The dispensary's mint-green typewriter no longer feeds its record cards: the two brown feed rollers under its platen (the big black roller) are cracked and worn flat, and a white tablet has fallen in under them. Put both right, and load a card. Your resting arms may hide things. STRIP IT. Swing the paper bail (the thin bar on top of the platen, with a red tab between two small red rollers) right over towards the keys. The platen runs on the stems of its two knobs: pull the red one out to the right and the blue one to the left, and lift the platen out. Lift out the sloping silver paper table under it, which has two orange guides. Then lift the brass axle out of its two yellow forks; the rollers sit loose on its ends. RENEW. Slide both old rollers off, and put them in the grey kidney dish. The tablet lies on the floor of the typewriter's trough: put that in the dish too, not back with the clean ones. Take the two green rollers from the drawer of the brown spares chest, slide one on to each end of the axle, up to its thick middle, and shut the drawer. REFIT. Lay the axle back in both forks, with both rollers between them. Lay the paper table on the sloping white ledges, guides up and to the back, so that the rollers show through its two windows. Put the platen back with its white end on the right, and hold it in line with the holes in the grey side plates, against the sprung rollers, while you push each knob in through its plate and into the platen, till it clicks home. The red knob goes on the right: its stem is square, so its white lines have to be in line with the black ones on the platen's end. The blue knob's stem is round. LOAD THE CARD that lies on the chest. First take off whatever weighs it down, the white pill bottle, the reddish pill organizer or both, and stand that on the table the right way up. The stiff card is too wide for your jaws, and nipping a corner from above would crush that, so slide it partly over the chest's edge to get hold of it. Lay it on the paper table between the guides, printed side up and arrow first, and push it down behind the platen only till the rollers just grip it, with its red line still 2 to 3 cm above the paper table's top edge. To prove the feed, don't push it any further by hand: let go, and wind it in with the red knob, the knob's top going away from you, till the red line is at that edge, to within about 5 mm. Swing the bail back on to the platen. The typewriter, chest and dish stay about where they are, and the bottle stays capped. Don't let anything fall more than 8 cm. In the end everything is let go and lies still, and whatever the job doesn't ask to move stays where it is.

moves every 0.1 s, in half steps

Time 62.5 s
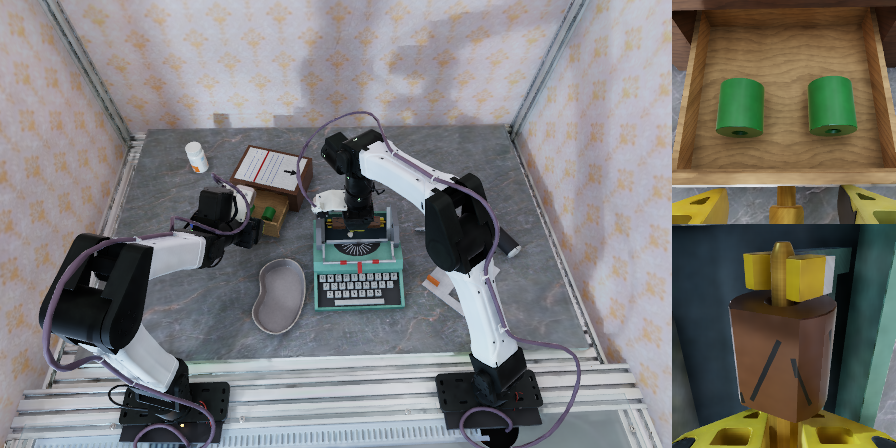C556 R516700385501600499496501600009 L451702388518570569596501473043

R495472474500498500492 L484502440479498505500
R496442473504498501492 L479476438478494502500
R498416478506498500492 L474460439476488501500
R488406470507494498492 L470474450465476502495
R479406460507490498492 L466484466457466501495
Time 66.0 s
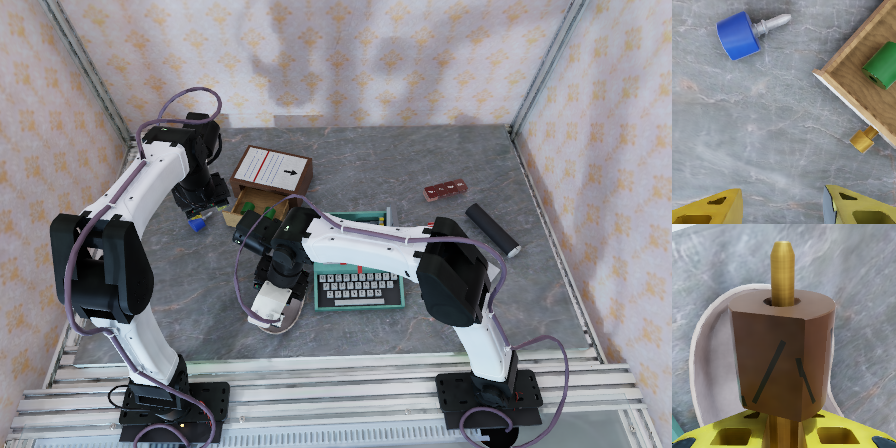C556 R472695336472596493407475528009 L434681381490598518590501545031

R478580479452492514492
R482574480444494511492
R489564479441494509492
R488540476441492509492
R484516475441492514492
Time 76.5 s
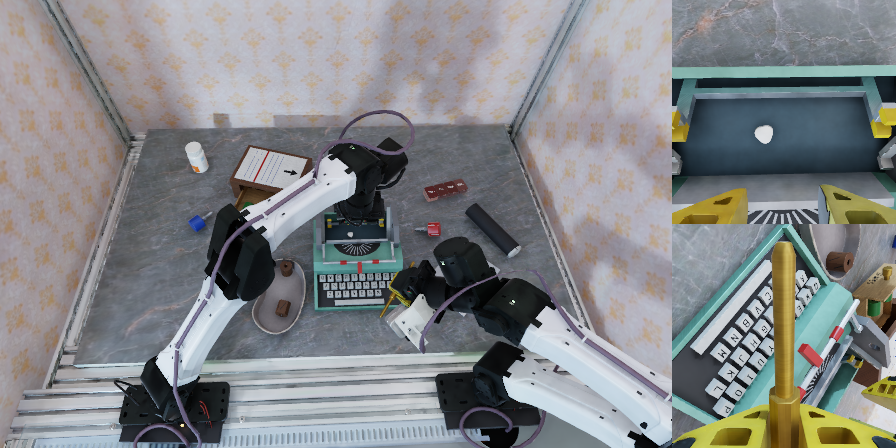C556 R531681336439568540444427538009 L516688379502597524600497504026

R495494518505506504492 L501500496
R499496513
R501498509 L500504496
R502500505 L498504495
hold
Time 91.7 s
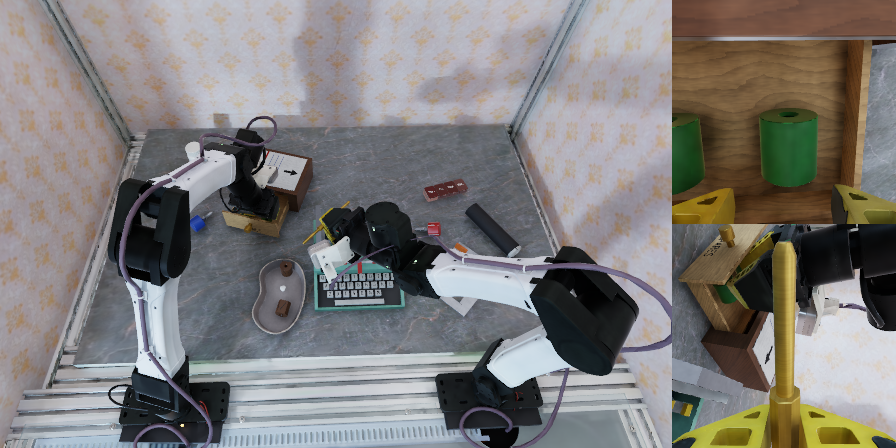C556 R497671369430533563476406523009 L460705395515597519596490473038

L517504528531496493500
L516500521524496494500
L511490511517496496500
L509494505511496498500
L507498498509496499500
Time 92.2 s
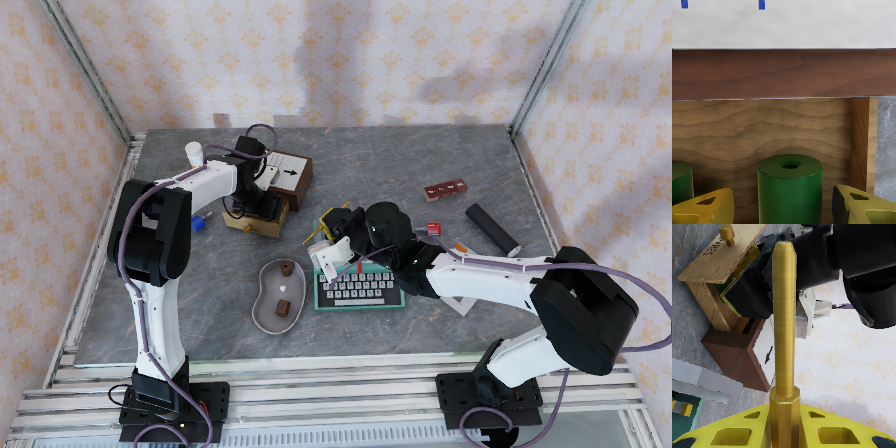C556 R497671369430533563476406523009 L461708399518594528596490473039

L507504494506498500500
L506510490
L505510491
L504514491
L502516488
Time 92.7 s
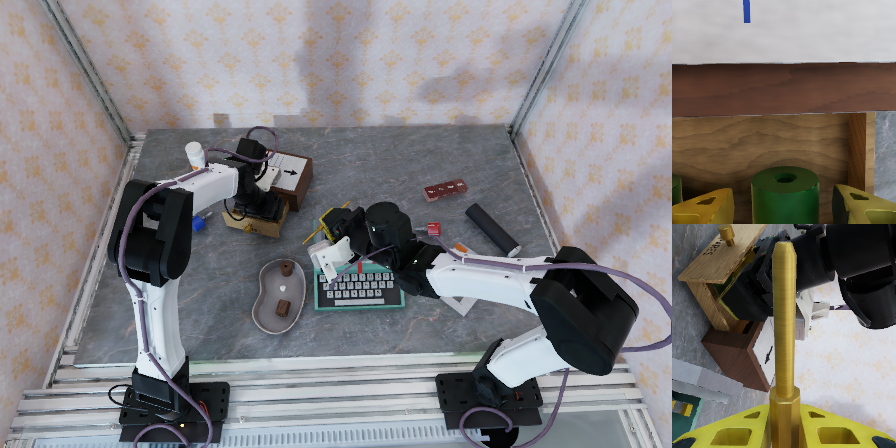C556 R497671369430533563476406523009 L462709400519593530596490472039

L503514486
L501512485
L501510485
L501510485
L499512485
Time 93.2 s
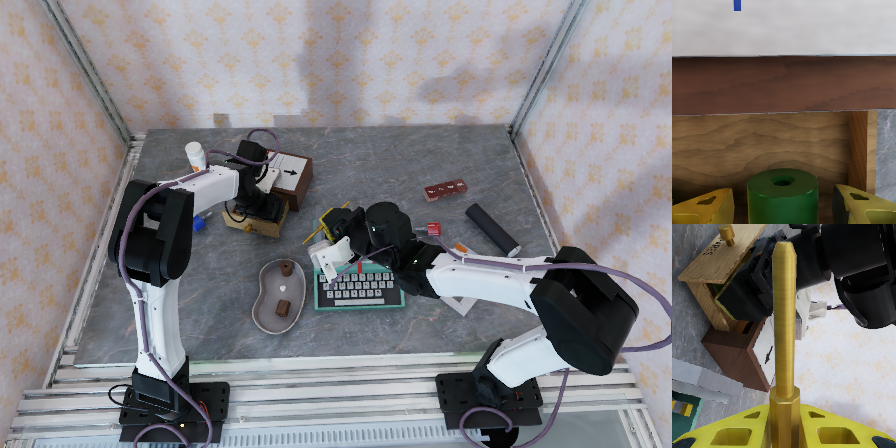C556 R497671369430533563476406523009 L462710400519593531596490472039

L500508489
L501506487
L501504487
L501504485
L501504485
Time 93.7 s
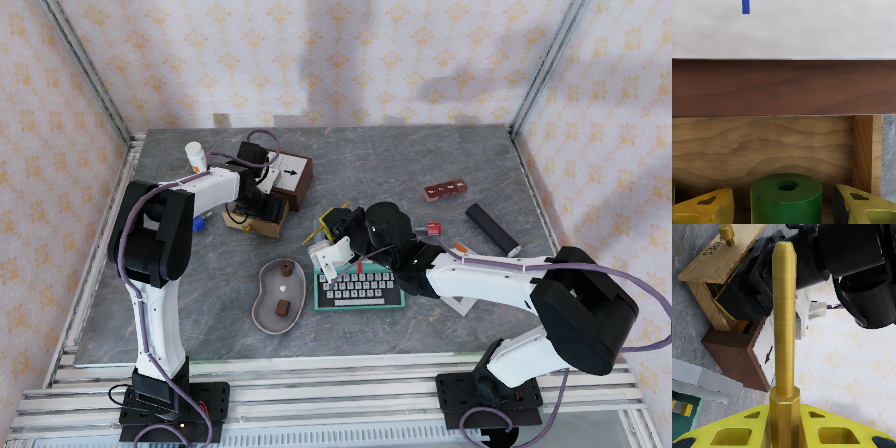C556 R497671369430533563476406523009 L462710400518593533596491473039

L501504485
L501504487
L502504490
L502504490
L502504490
L502504490
L502504490
L501504492
L503504493
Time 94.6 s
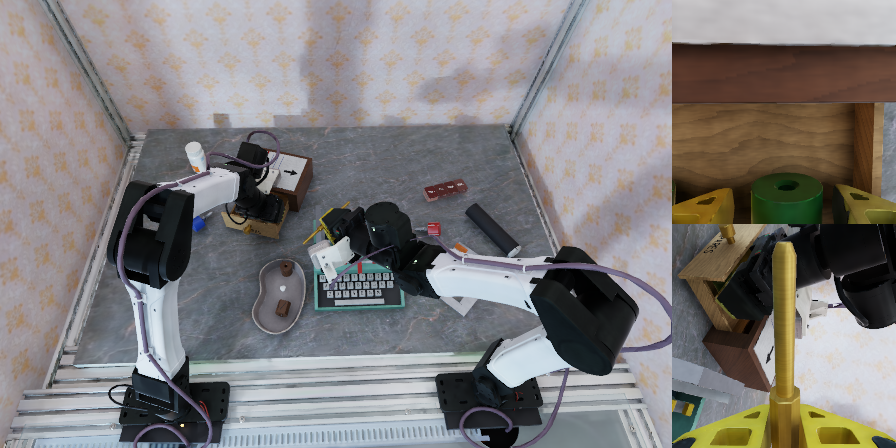C556 R497671369430534563475406523009 L462710399517593532596491474039

L502502494
L502502494
L501502496
L503502497
L503502497
L503502497
L503502497
L503502497
L503502497
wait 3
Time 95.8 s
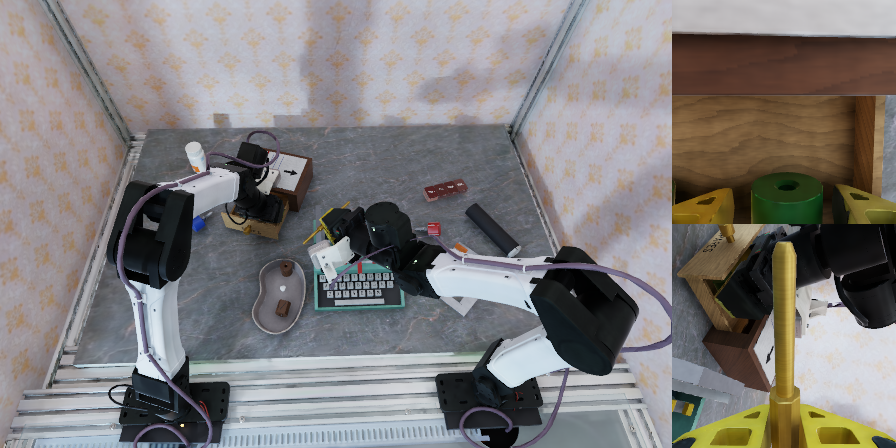C556 R497671369430534563475406523009 L462710399517593532596491474039

L503502499498500499480
L503502499498500499480
L497502503500500500488
L495500507503498499491
L495500507503498499491
L495500507502500501491
L491480507502498501490
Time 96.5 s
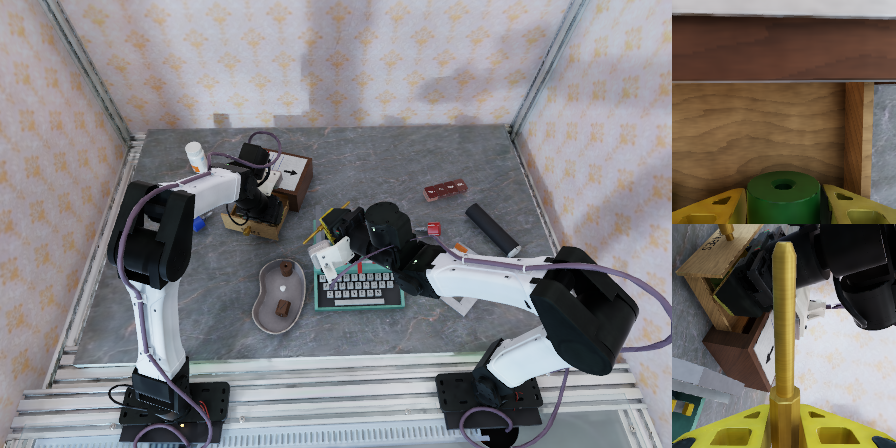C556 R497671369430534563475406523009 L463710398518594530596491473028

L486460509
L484434509
L484408513
L490380509507500492490
L498358506510502485490
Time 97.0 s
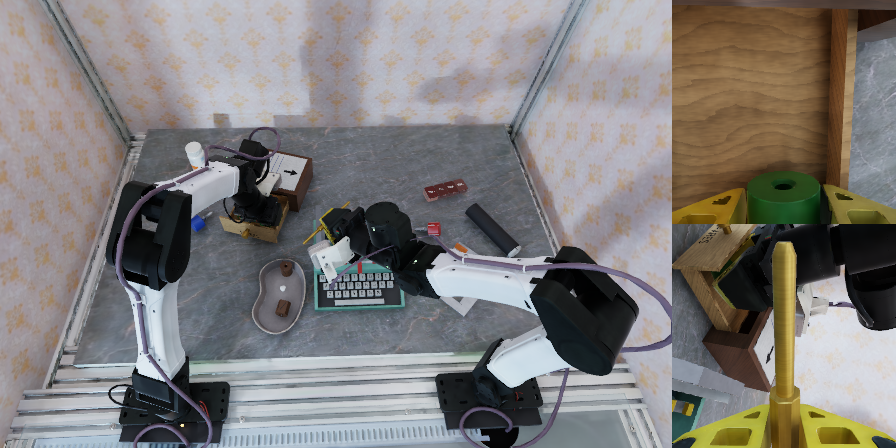C556 R497671369430534563475406523009 L463706392519596519595487474028

L509362488510508474490
L516380476508510467490
L510410485509508471490
L514428475505510470490
L517438462501512468490
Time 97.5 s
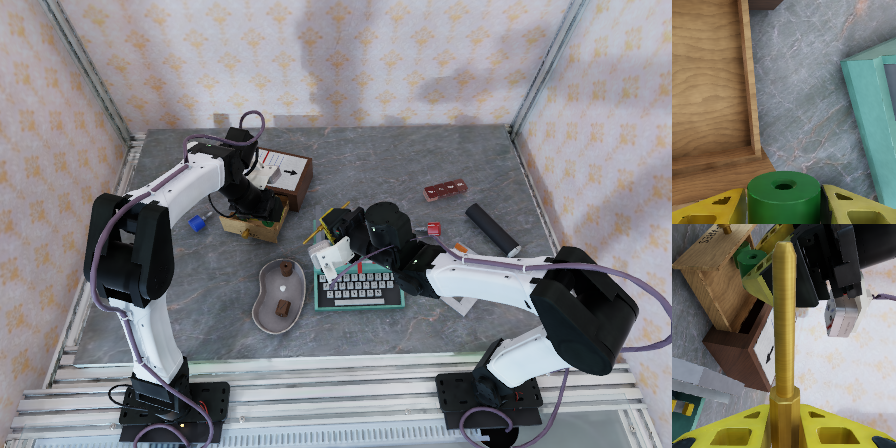C556 R497671369430534563475406523009 L468693383537592511590468470028

L511446472504510474490
L514436469505512470490
L517432466505514464490
L512440475507510471490
L515438467506512468490
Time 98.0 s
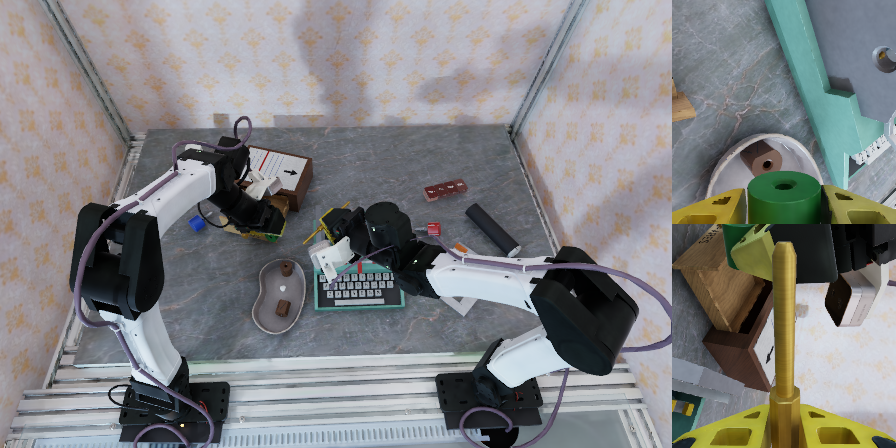C556 R497671369430534563475406523009 L472688371553585498580449468028

L520436460505512464490
L514442469508510469490
L518438464504512467490
L523436462505514464490
L519444467506512468490
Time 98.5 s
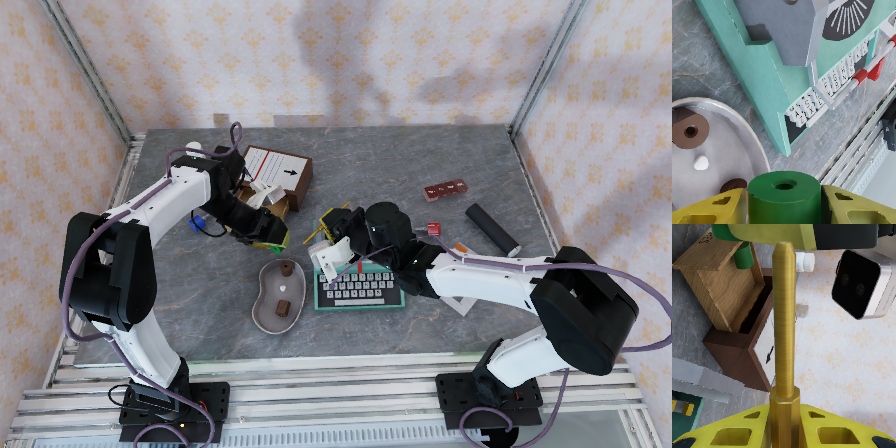C556 R497671369430534563475406523009 L476683359567573487567432469028

L522442455503512465490
L524440455504514463490
L519444462504512467490
L521446467506510468490
L522450472507510471490
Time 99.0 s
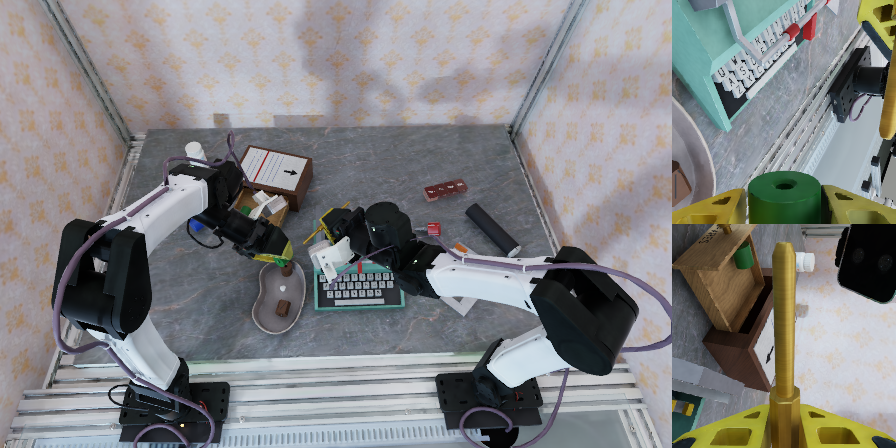C556 R497671369430534563475406523009 L480678349578558476552419472028

L523452474508510473490
L520454482509508476490
L513460488510506478490
L512466502513504483490
L512470513515502489490
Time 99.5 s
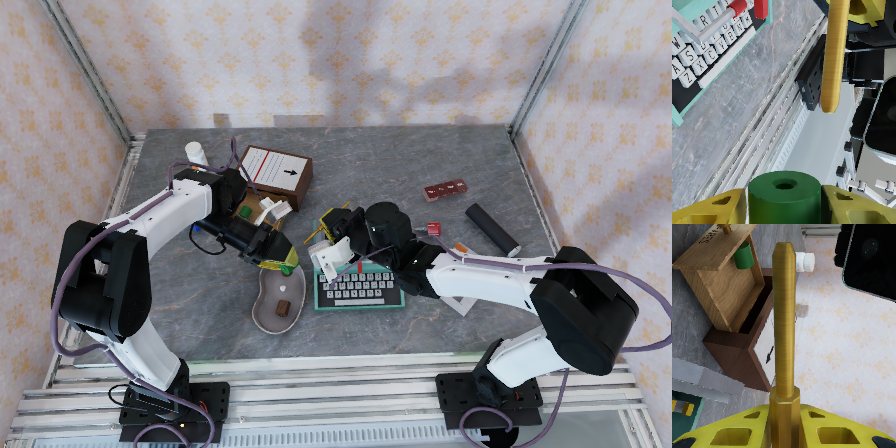C556 R497671369430534563475406523009 L483675344582549470543413474028

L514472520516500491490
L513474527516500491490
L514474535518498492490
L514476537518498492490
L511476538520498493490
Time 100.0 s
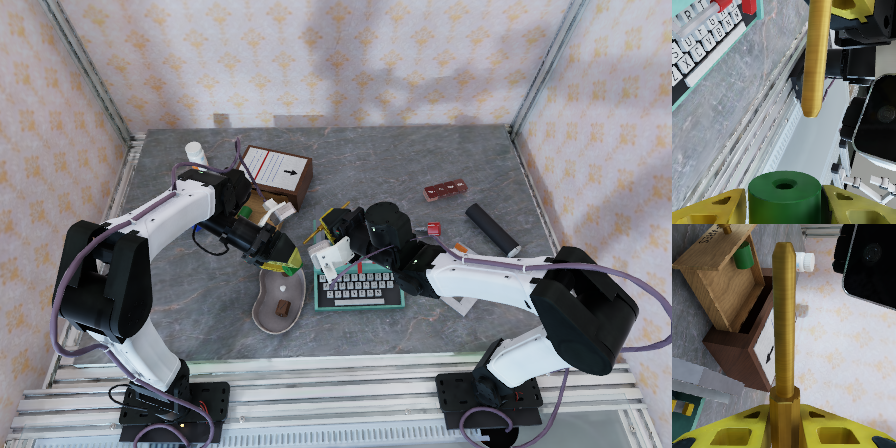C556 R497671369430534563475406523009 L485674343582548469541412475028

L508478540520498493490
L508478540520498493490
L508480540520498493490
L506480539520498493490
L505484532517498494490
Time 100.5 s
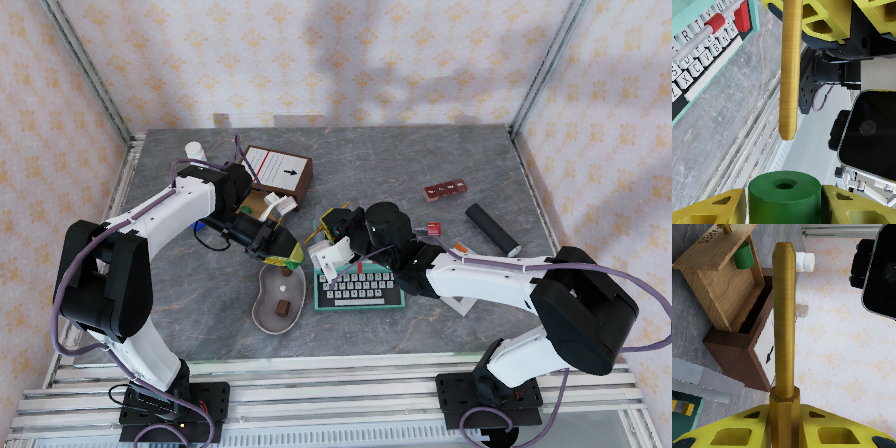C556 R497671369430534563475406523009 L486672346583548471540413471028

L502492522512498496490
L500496511507498498490
L500498506
hold
hold
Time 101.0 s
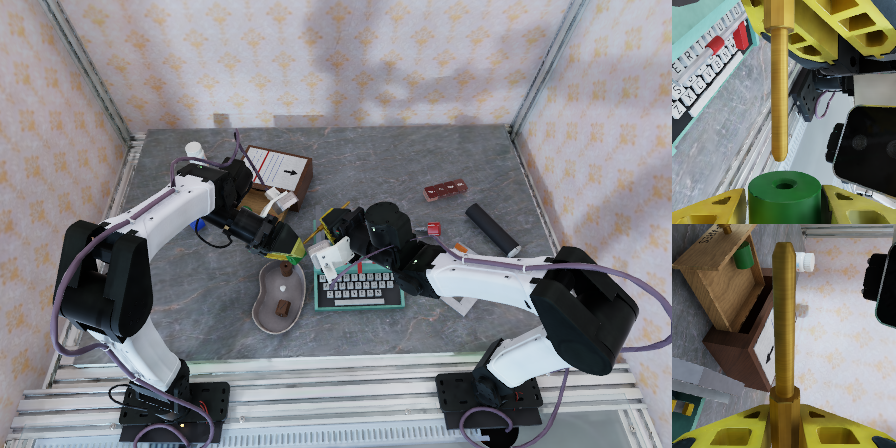C556 R497671369430534563475406523009 L487671348584548473539414467028

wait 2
L494498504
L490496509500496500490
L491496507
L493500502
hold
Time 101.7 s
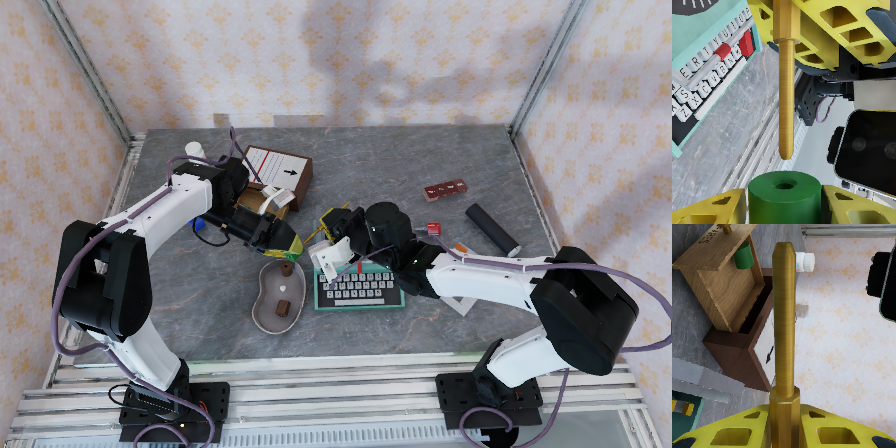C556 R497671369430534563475406523009 L485671349584548475539414468028

L499500497
L499500497
L499500497
L499500497
hold
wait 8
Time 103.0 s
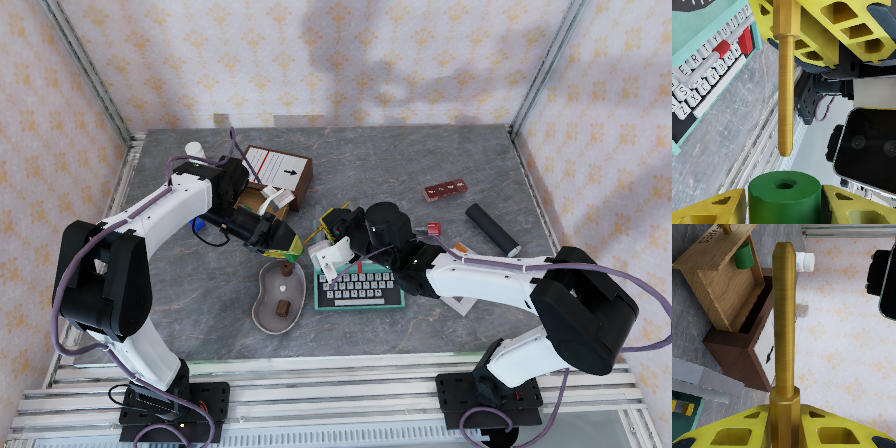C556 R497671369430534563475406523009 L485671349584548475539414468028

L504500495502502501490
L507500492500504500490
L507502492
L505502493
L504502495
L504502495
L504502495
L504502495
L504502495
L504502495
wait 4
R497500497
R494500493
R493500491500498500492
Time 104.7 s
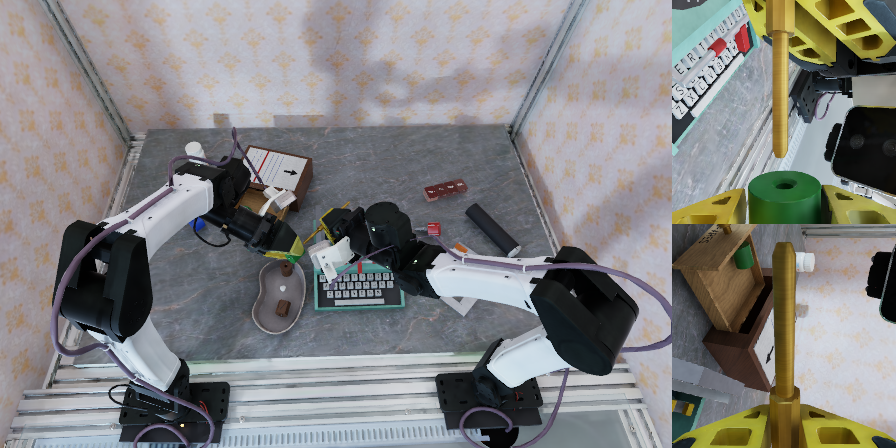C556 R497671369430534563475406523009 L486671348584548474539414468028

R490500488
R490500488500496500492
R489500489
R491500490
R489500489
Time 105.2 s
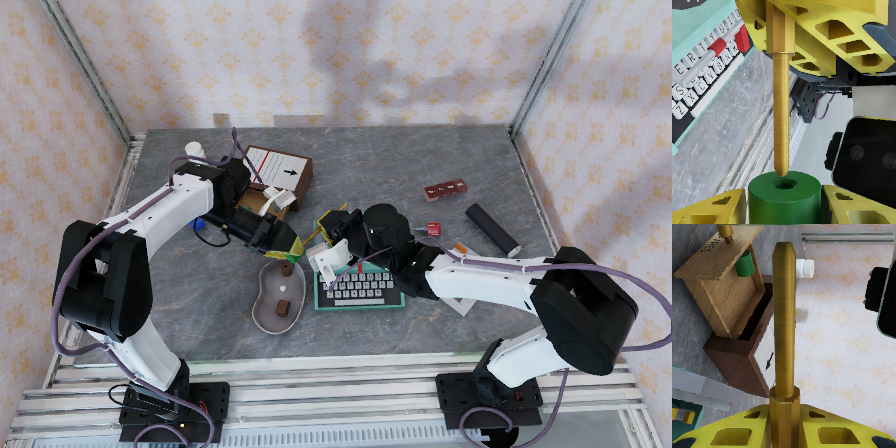C556 R495671368429534562475406523009 L486671348584548474539414468028

R488500487500496500492
R490500488
R488500487500496500492
R487500484
R490500488
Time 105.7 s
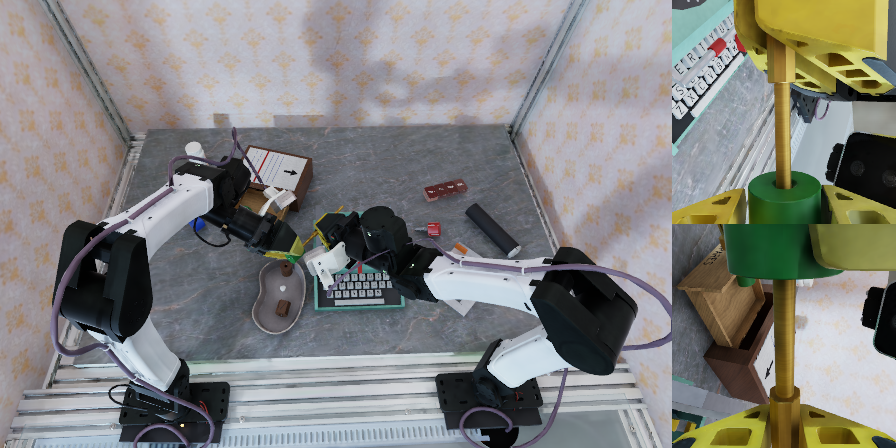C556 R494671366428534560474406522009 L486671348584548474539414468028

R493500491
R495500496
R497500497
R497500497
R497500497
R497500497
hold
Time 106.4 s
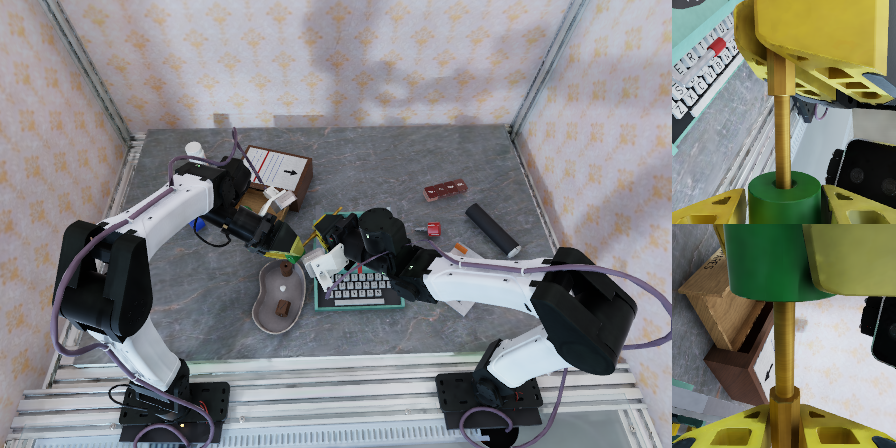C556 R493671365428534560474406522009 L486671348584548474539414468028

hold
hold
hold
L506500511500498500509
L516500521
L522500528
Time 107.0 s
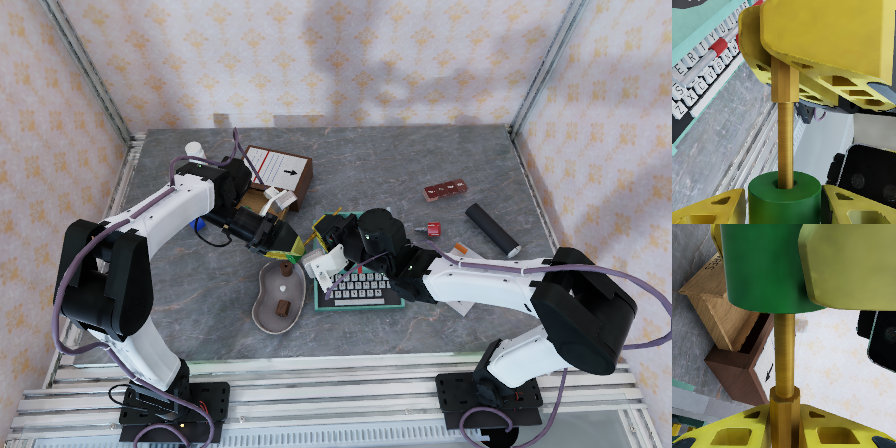C556 R493672365428535560473406522009 L487672349584547473539413470028

L525498531504498500500
R497494501 L523494535507498498500
R497490503 L519490529509498499500
R497490503 L519490529509498499500
R497490503 L519490529509498499500
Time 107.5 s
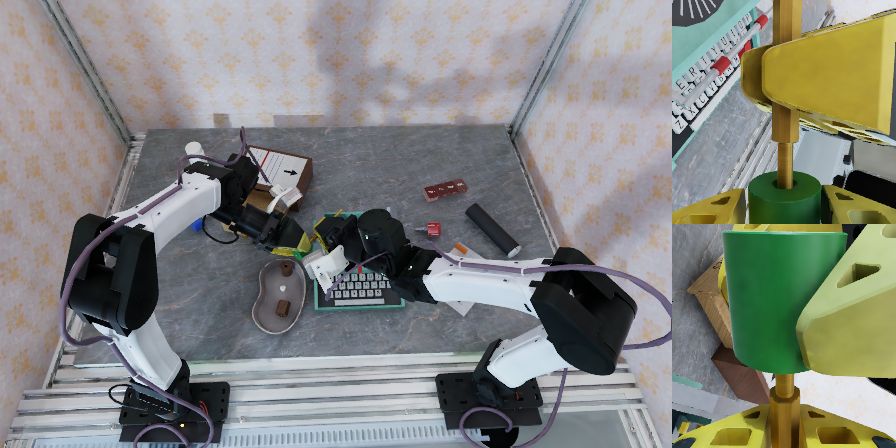C556 R493673365428536560472407523009 L489672351584547474540413471028

R497490503 L521492529507498498500
R497492501 L520492531507498498500
R497492501 L518492526506500500500
R497492501 L513492522506500500500
R497492501 L511492517508500501500
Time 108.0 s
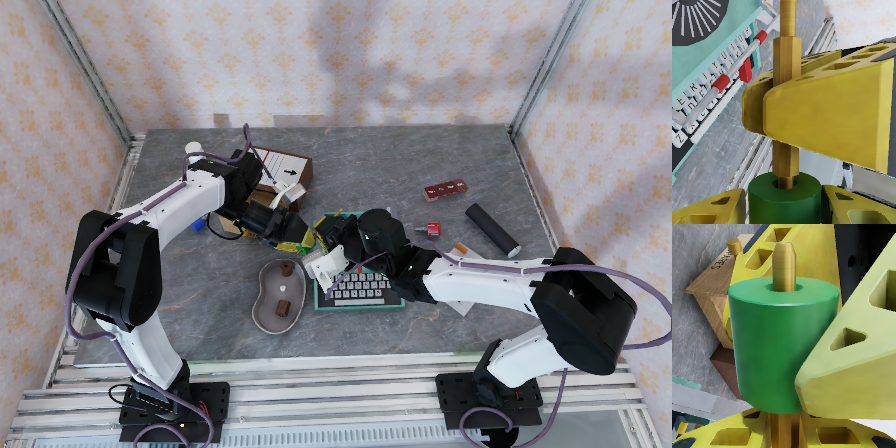C556 R493672365428535560473406523009 L491672354585547475539413471028

R497494501 L509494514508500501500
R497494501 L509494514508500501500
R497494501 L508494514506500500500
R497494501 L506494511506500500500
L506498507
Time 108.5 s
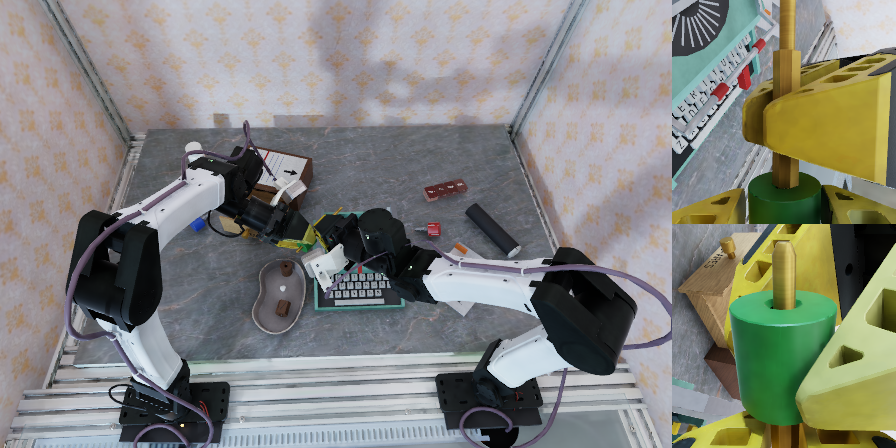C556 R493671365428534561474406522009 L491671355585547476539413470028

L505500504
L503500503
L504500501
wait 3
R497502497
R497502497
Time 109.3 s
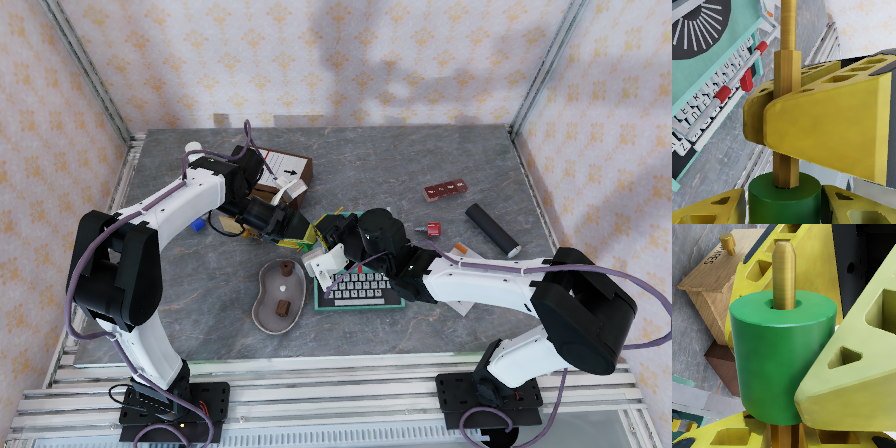C556 R494671365429534562474406522009 L492671355585548476540414469028

L502500501501502498526
R497500497 L502500501500502500526
R501506498 L497498501500500500515
R500510496498496495492 L494494504
R500510496498496495492 L493492502
R500510496498496495492 L493492502
R500510496498496495492 L473484504
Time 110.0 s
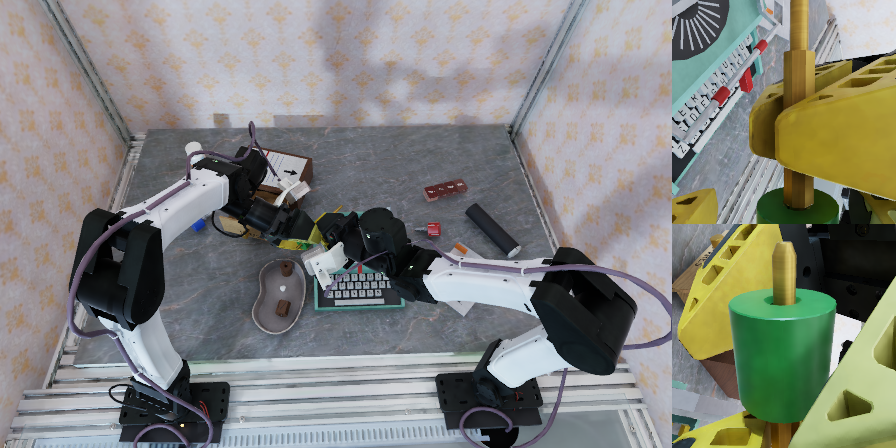C556 R493670366428532562476405521009 L493672355584548475540414468053

R500510496498496495492 L455476504501496498500
R501510496498498495492 L438470506500496500500
R506510502 L426474497
R507508505500504496492 L426490502501498515500
R508504507 L428512513503494527500
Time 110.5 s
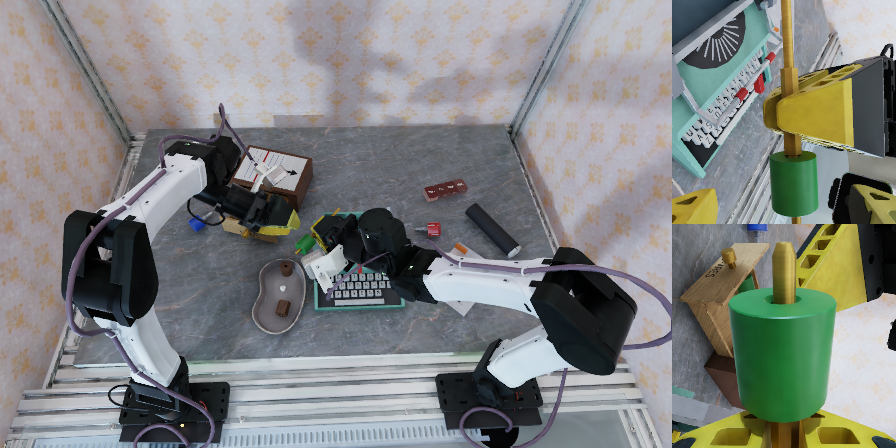C556 R492671364426534558474406522009 L482666361585550482542417464053

R506502507467520524492 L437540525506492541495
R505500508435534552492 L441556537507488548495
R505498508407548576492 L442566544510486551495
R503496508391554589492 L441568554512482552500
R503496508384556595492 L441566565516480553495
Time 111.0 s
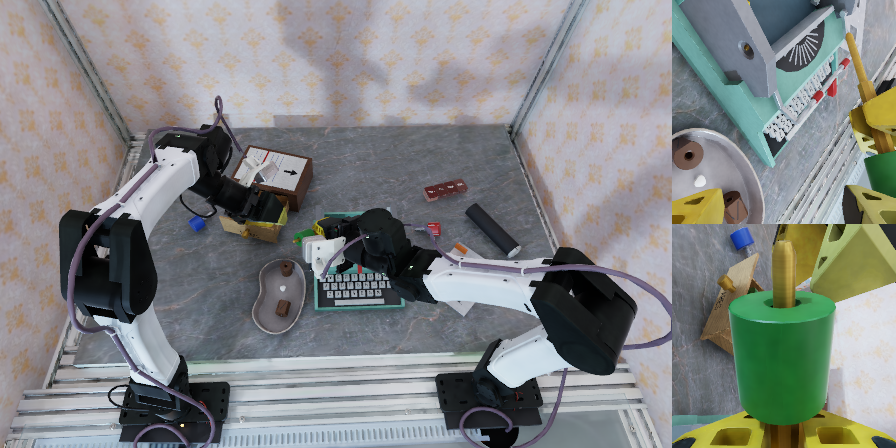C556 R493672364427535558510421560009 L474673368571570493562432460047

R503494508381558598492 L441564570518480554495
R503494508378560599492 L440562573520480555495
R503494508378560601492 L440562573520480555495
R503494508378560601492 L437562574522478555495
R503492508378560601492 L436560576522478554500
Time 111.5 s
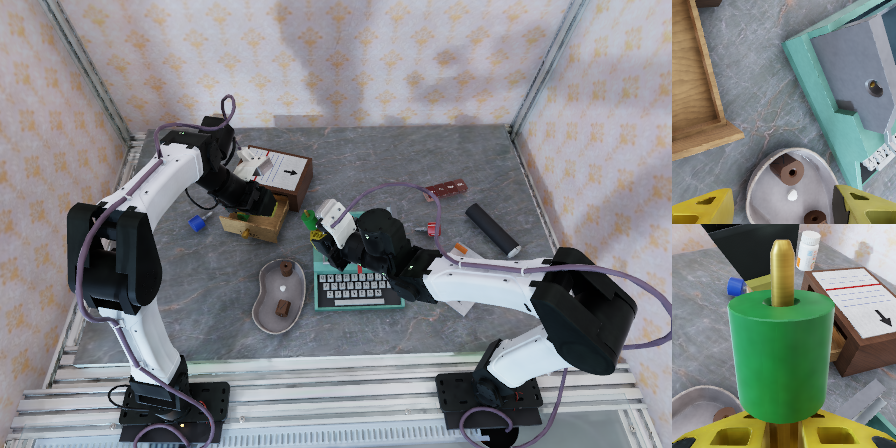C556 R493672364427536558561496579009 L465682381549587509582458461039

R503492510378560601492 L437558574524478554500
R503492510378560601492 L438556577524478554500
R503492510412546573492 L452542559520482542500
R505492510418542569492 L453538555519482539500
R505492510424540563491 L454532553518482537500
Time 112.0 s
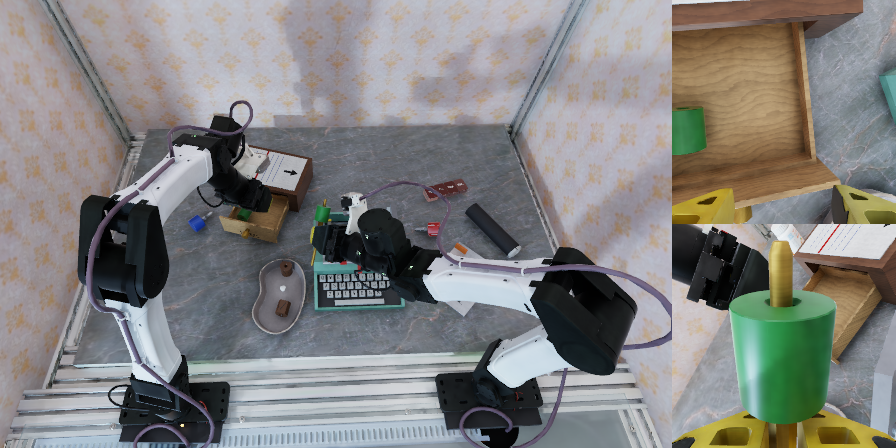C556 R492673364427536558563567539009 L458689391527594523592483464038

R505492510427538562491 L453534550518484537500
R505492510448530546491 L462530539512486530500
R505492510455526540491 L465524536512488526500
R505492510460524536491 L468520533512488524500
R505492510461522534491 L469518531512488524500
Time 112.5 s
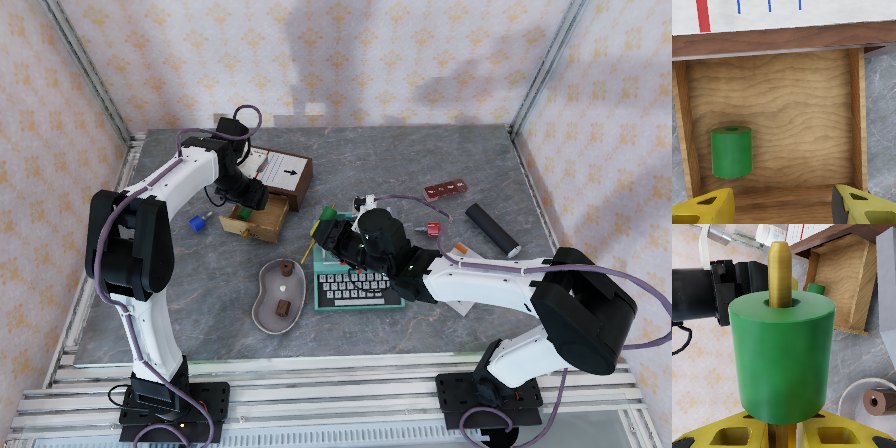C556 R492672364427536557547588504009 L454693396514595529594496467038

R505492510466520532491 L471518530510488523500
R505492510470520529491 L473518526509488521500
R503492510473518526491 L473518526509488521500
R505492510473518526491 L473516526509490521500
R505492510476516523491 L474514524510490519500
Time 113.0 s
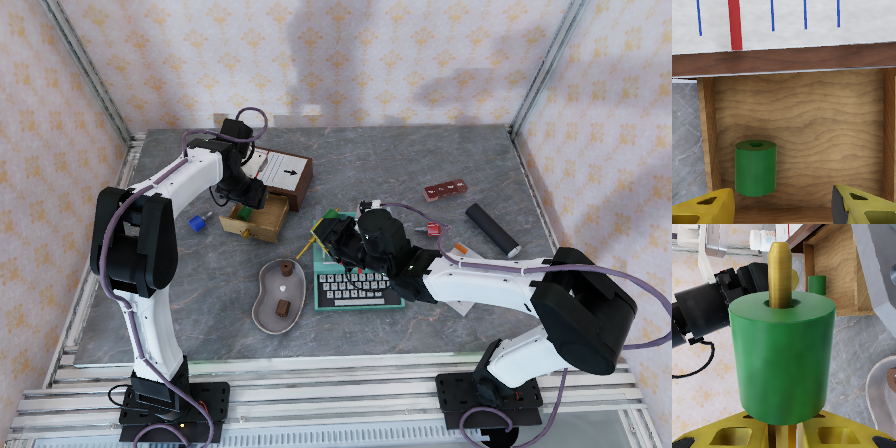C556 R492672364426536557533593484009 L452695399506594532595504470038

R505492510485512518491 L478510519509490516500
R505492510491510512491 L481508516506492513500
R505492510497508507491 L483508511505492510500
R505492510498506506491 L484508509505494510500
R505492510500506504491 L484508509505494510500
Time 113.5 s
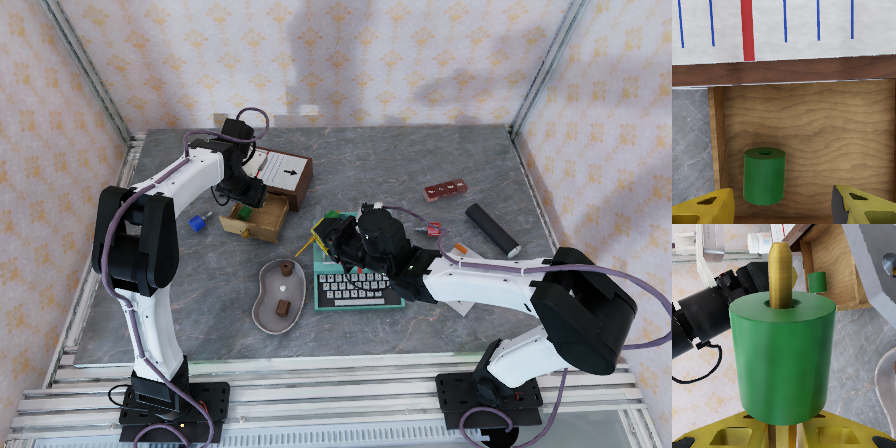C556 R492672364426536557528593477009 L452695401504594534595507471038

R505492510500506504491 L484508507503494510500
R503492508 L485508505501494509500
R503492508 L489508500500496506500
R502492507 L494506500
R502492507
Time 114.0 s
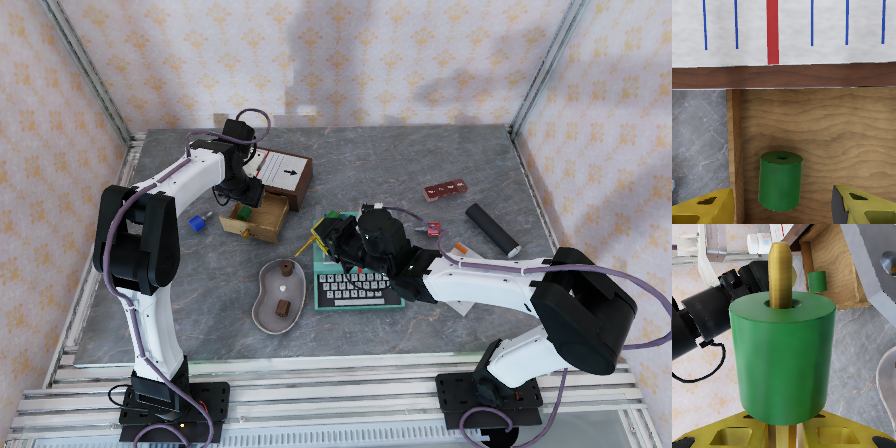C556 R492672364426536557527593476009 L450696402499593536596511473038

R502492507
R500494504 L501502496
R500494504 L501504496
R501496503 L501504496
L500504496
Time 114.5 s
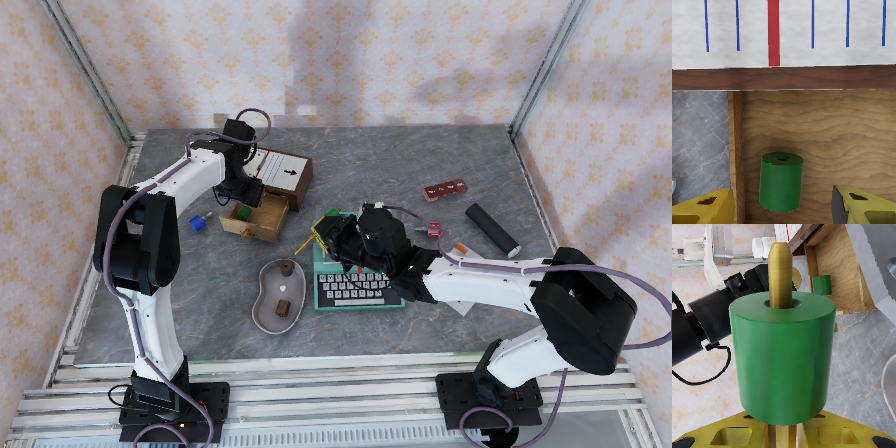C556 R493672364427535559526594477009 L450696402499593536596511473038

L500504496
L500504496
L500502496
L500504496
L492514488489502511500
L482526480479506520500
L477538476475508527506
L475540475474508529506
L481518482483508521500
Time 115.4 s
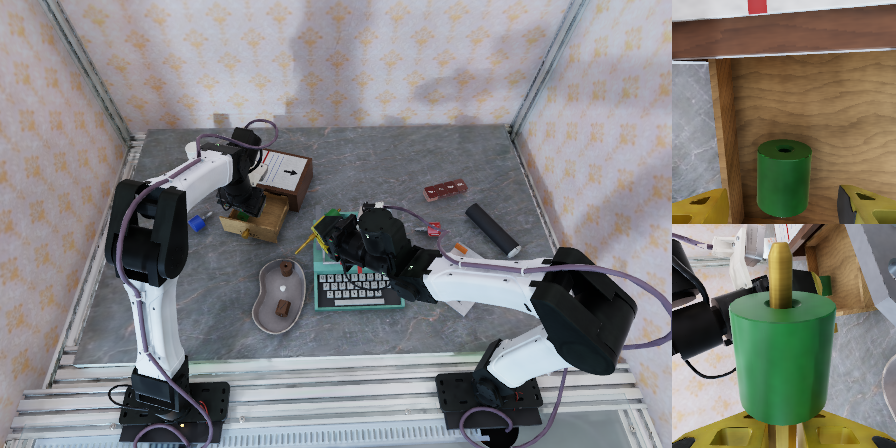C556 R493672364427535559526594477009 L448704399491596526594517471043

L486510491491506514500
L490506498496504509500
L492504499497504507500
L493512497495504507500
L494518498496504505500
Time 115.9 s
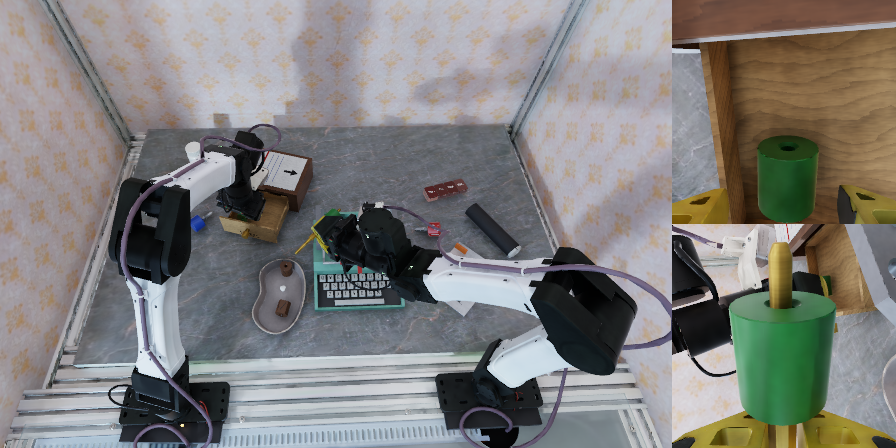C556 R493672364427535559526594477009 L447706398488596524593519469043

L494522498496504505500
L494522498499504504500
L495524496498504506500
L495524496499504504500
L496520500
